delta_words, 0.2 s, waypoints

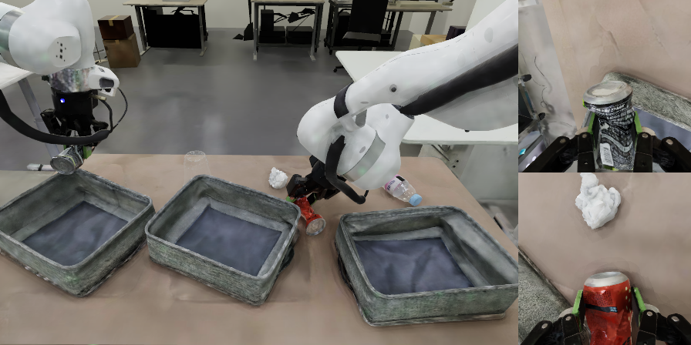R 109 524 599, -42 87 25, 89 34 31, 57. L -433 401 635, -24 97 -1, 97 23 -8, 40. Camera 553, 1 59 81, 100 -1 0

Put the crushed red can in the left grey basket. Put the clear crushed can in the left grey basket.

R down 1 ccw 1 close 39 L left 10 down 7 near 55 tipaway 2 cw 20 close 40
